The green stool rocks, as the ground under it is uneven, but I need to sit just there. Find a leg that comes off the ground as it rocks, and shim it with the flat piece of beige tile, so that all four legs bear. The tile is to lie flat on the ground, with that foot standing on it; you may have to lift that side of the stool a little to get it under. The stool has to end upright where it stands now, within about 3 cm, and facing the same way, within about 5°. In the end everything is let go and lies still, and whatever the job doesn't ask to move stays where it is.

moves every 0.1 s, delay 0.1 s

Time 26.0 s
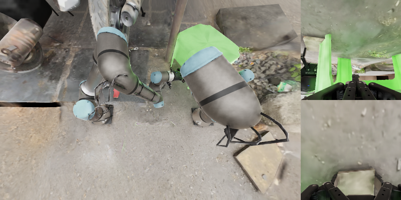C571 R622693332481598505488503401080 L576660360589535531467500595000

R494500501
R494500501
R495500501
R495500501
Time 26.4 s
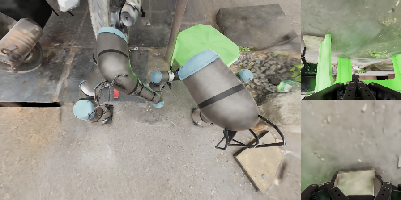C571 R621693332481598505488503401080 L576660360589535531467500595000

R496500501
R496500501
R496500501
R496501500
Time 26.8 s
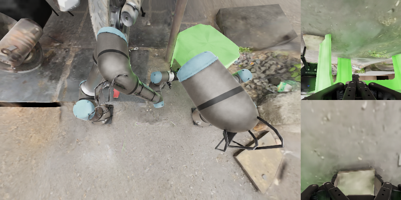C571 R620693333481598505488503401080 L576660360589535531467500595000

R496501500
R496501500
R496500501
R495500501
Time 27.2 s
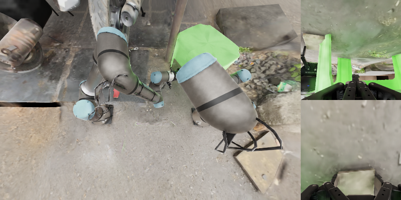C571 R619694333481598505488503401080 L576660360589534531467500595000

R496500501
R497500501500500499514
R498500500500500499508
R499500500500500499508
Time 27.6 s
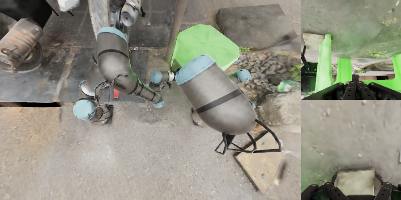C571 R618694333481598505488503401080 L576660360589534531467500595000

R500500500500500500508
R500500500500500500508
hold
hold
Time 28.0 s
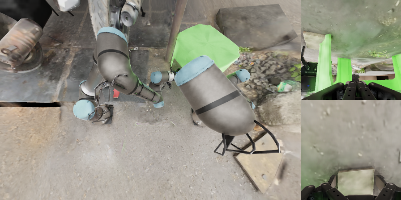C571 R618694333482598505487503401087 L576660360589534531467500595000

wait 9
R505498499500499502500
R509497499500498505500
R513496498500497507500
R516495498501496509500
R517495498501496509500
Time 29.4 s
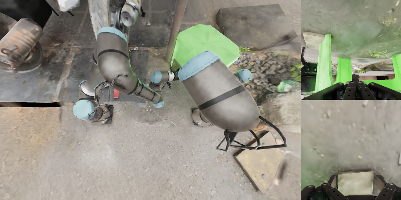C571 R619693333478598505489503401087 L576660360589534531467500595000

R518495498501496510500
R519495497501496510500
R519495497501496510500
R518495498501496510494
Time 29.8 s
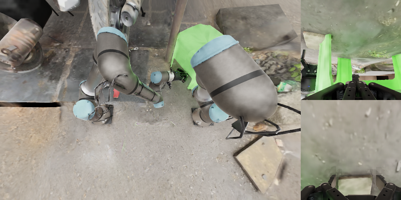C571 R624692332471595505492503400087 L576660360589534531467500595000

R517494498501496510494
R514494499501496510479
R512494500501496510479
R509495500500496510468
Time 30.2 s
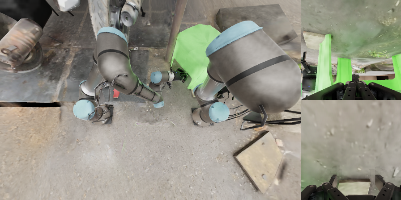C571 R628691332462593504495503400083 L576660360589534531467500595000

R506496501500496511470
R500499501500497508479
R494502502500498506485
R489503502500499503493
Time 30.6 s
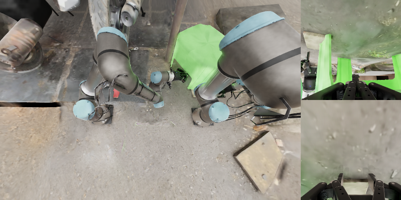C571 R629690332455589503498503400055 L576660360589534531467500595000

R485504502
R482503502
R481503503
R481502503
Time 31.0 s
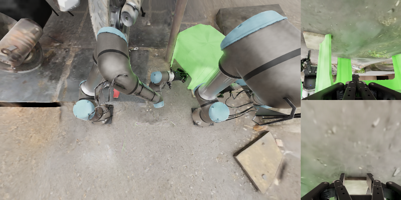C571 R626691332453588503499503400052 L576660360589534531467500595000

R481502503
R481502503
R481501503
R480501503
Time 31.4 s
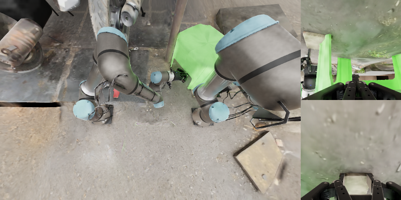C571 R622691333453588503499503400052 L576660360589534531467500595000

R479502502
R500500500
R500500500
R503500500
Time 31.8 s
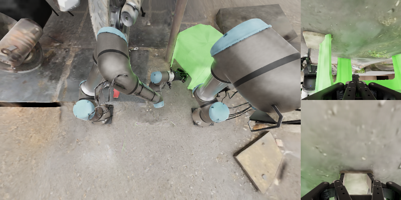C571 R620691333454589503499503400052 L576660360589534531467500595000

R503499500
R503498499
R502497499
R506497499
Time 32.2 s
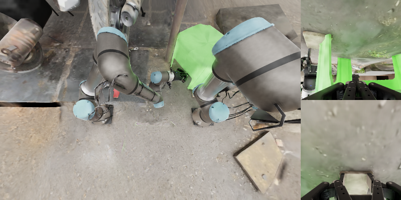C571 R620691333453588503499503400052 L576660360589534531467500595000

R505497499
R505498499
R503499499
hold
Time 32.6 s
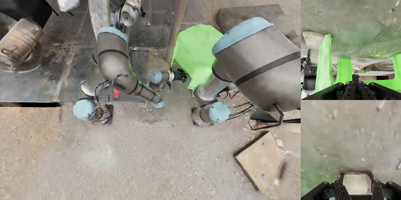C571 R621690333453588503499503400052 L576660360589534531467500595000

hold
hold
hold
R498500501501503503518
R496500501502506507518
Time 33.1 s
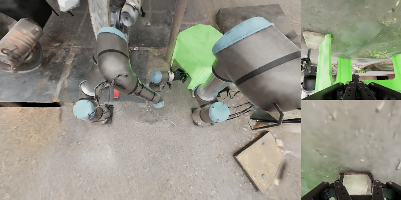C571 R621690333453588503499503400052 L576660360589534531467500595000

R494500501503509510536
R493500501503511512536
R493500501503509511527
R495500501502507508518
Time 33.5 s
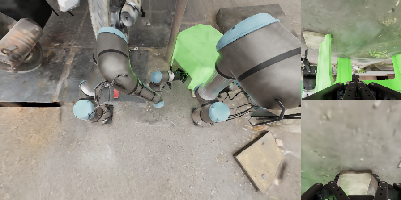C571 R620690333447585507493504400074 L576660360589534531467500595000

R496500501501504505509
R497501501501502502500
R497503501
R497504501
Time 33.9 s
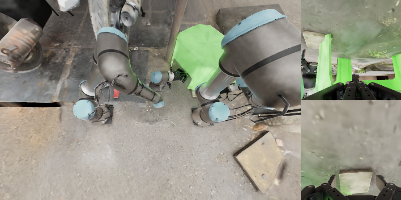C571 R619690333444582511488505401087 L576660360589534531467500595000

R498504501
R499504501
R499504500
R499504500
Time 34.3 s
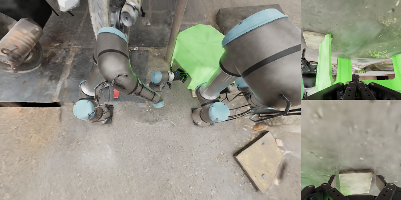C571 R619691333444582511488505401087 L576660360589534531467500595000

R499505500
R499505500
R499504501
R499504501
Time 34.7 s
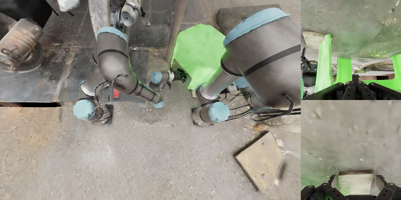C571 R619692333444582511488505401087 L576660360589534531467500595000

R500504501
R500504501
R500504500
R500503500500500500460
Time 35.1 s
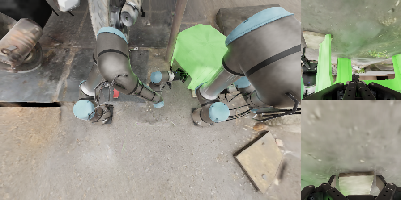C571 R619693333444582512488505401087 L576660360589534531467500595000

R499502500500500500460
R499501500500500500460
hold
R500501500500500500460
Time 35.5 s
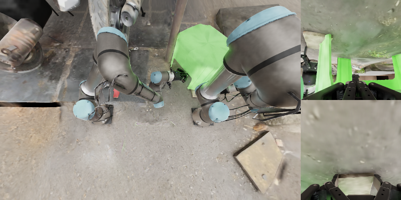C571 R619693333443582512488505401077 L576660360589534531467500595000

R500500500500500500460
R500500500500500500460
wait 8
R498499500499500501490
R495497501
R491497501
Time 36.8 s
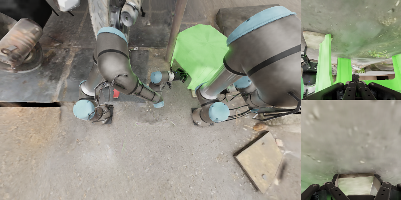C571 R619693333443582512487505401077 L576660360589534531467500595000

R487497502
R485498502499500501490
R483499502
R482500502
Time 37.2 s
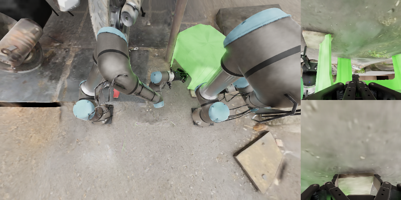C571 R616693334443581511487504401077 L576660360589534531467500595000

R482500502500500502490
R486500501
R486500501
R486500501
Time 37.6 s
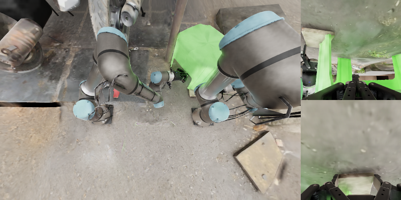C571 R612693334442581511487504401077 L576660360589534531467500595000

R488500501
R488501501
R488501501
R489500501
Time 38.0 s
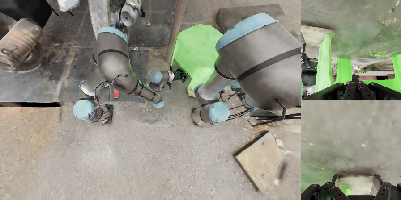C571 R609693334441580511487504401077 L576660360589534531467500595000

R491500501
R491500501
R492500501
R492500501
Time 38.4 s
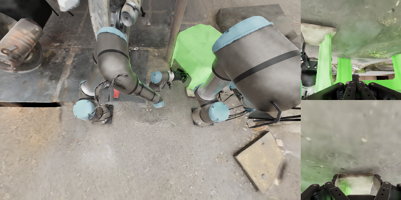C571 R607693334441580511487504401077 L576660360589534531467500595000

R492500501500500501490
R492500501
R493500501
R493500501
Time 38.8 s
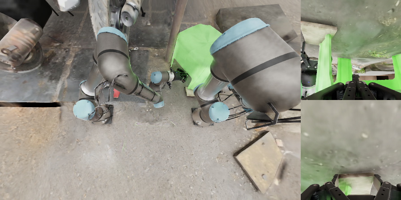C571 R605693335441580511487504401077 L576660360589535531467500595000

R494500501
R495501501
R495501500
R495501500
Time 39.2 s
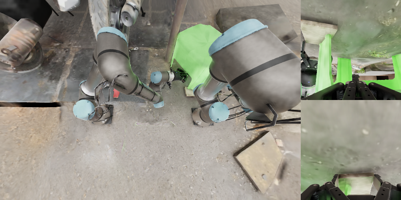C571 R604693335441580511487504401077 L576660360589535531467500595000

R496501500
R496501501
R496501501
R496501501
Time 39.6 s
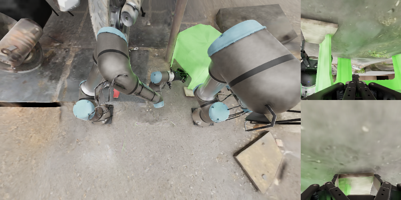C571 R603693335440580511487504401077 L576660360589535531467500595000

R496501501
R496501501
R496501501
R497501500500500500514
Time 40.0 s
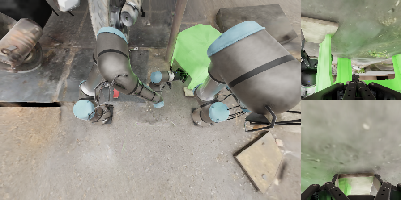C571 R602694335440580511487504401077 L576660360589535531467500595000

R498500500500500500510
R499500500500500500510
R500500500500500500510
R500500500500500500510
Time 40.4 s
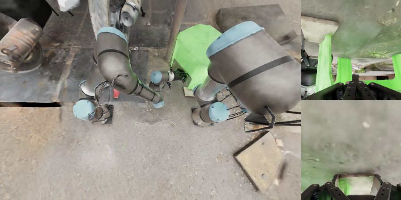C571 R601694335440580511487504401083 L576660360589535531467500595000

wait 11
R503497500 L500502499
R506494499 L499504499
R509491498 L499505498
R512488498 L499507498
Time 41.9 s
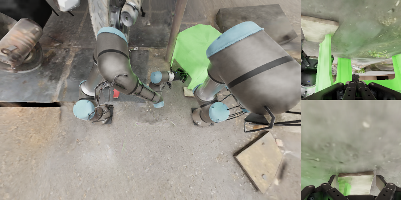C571 R602693335440580511487504401087 L576660360589534531467500595000

R513487498 L498508498
R514487498 L498508498
R515487498 L498509497
R516488497 L498510497
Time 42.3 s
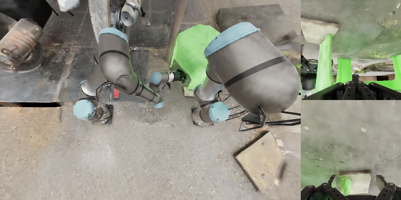C571 R604690334440580511487504401087 L576661360589534531467500595000

R517488497 L498512497
R517488497 L498513497
R517489497 L498516497
R517489497 L499517498
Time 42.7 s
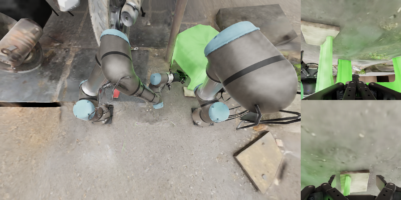C571 R608688334440580511487504401087 L576663359589534531467500595000

R517489498 L499514499
R517489498 L499511499
R514491498 L500507500
R513491498 L500504500
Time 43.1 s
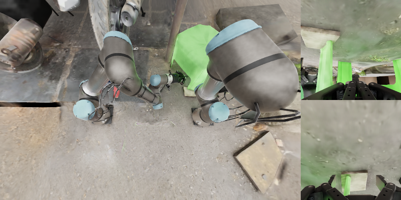C571 R612685333441580511487504401087 L575666359589534531467500595000

R512492498 L500503500
R511493498 L500502500
R511493498
R510493498
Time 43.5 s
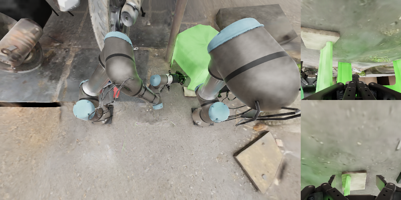C571 R615683333441580511487504401087 L575667359589534531467500595000

R510493499
R509494499
R508495499
R507495499
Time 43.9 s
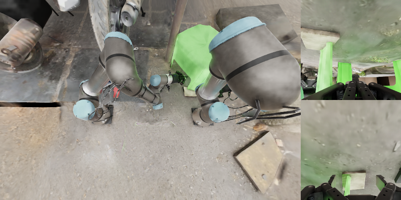C571 R617682332441580511487504401087 L575667359589534531467500595000

R507495499
R506496499
R506496499
R506496499
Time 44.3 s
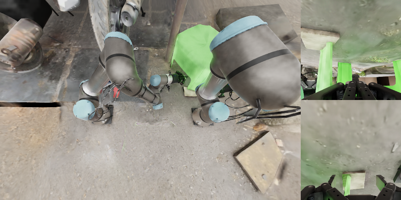C571 R619681332441580511487504401087 L575667359589534531467500595000

R505497499
R504497499
R504497499
R504497499
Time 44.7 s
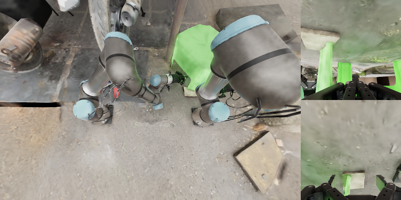C571 R620680332441580511487504401087 L575667359589535531467500595000

R504497499
R504498499
R504498500
R504498500
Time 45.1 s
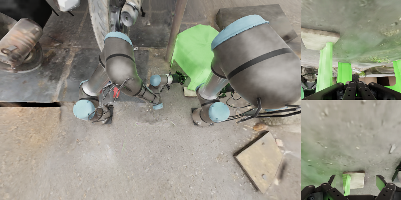C571 R621680332441580511487504401087 L575667359589535531467500595000

R504497500
R504497499
R504497499
R503498499
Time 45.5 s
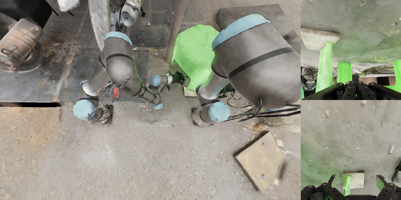C571 R621679332441580511487504401087 L575667359589535531467500595000

R502499500
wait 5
L496500498
L491500497
L487500495
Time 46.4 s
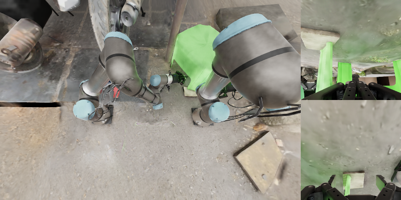C571 R622679331441580511487504401087 L575667359589535531467500595000

L484499494
L483499494
L482499494
L482499494
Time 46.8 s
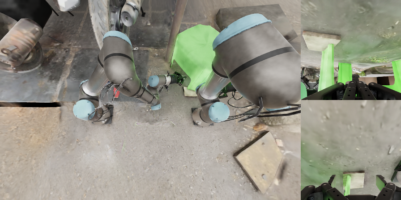C571 R622679332440580511487504401087 L572667357589535531468499595000

L481499494
L481499494
L481499494
L481498494500500500521
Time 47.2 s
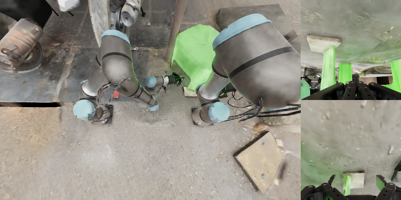C571 R622679332440580511487504401087 L567667356589535531468499595000

L482497494500500500521
L486498495500500500521
L487497495500500500538
L488498496500500500526
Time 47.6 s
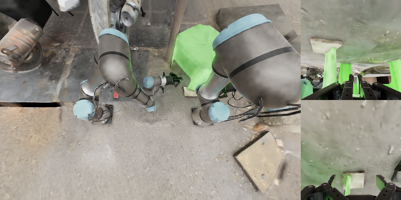C571 R622679332440580511487504401087 L563666355589535531468499595017

L489498496500500499517
L489498496500500499535
L489497497500500500523
L490497497500500500517
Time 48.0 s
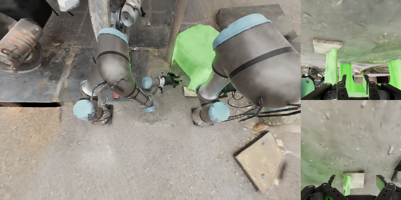C571 R622679332440580511487504401087 L561666354589534531468499595038

L491497497500500500517
L492497497500500500522
L493497498499500500516
L493497498499500500516
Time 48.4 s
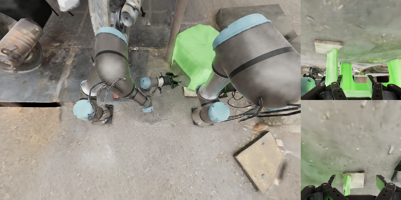C571 R622679332440580511487504401087 L558665353589534530468499595056

L494497498499500500516
L494497498500500500505
L495498498
L496498498
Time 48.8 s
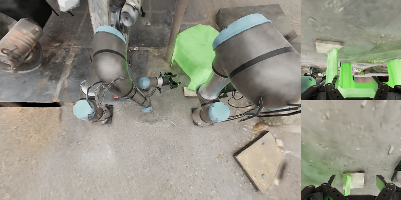C571 R622679332440580511487504401087 L557664352589535530468500595072

L493496498500500500516
L491494497500500500516
L492494498500500500516
L494496498500500500516
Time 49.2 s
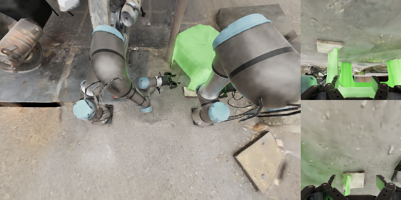C571 R622679332440580511487504401087 L555663352589534530468500595078

L496497499
L498499499
hold
hold
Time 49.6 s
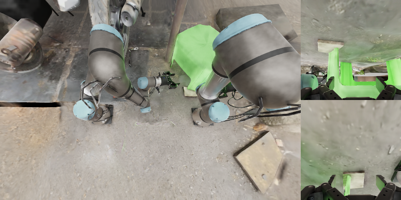C571 R622679332440580511487504401087 L554663351589535530468500595088

hold
hold
hold
hold
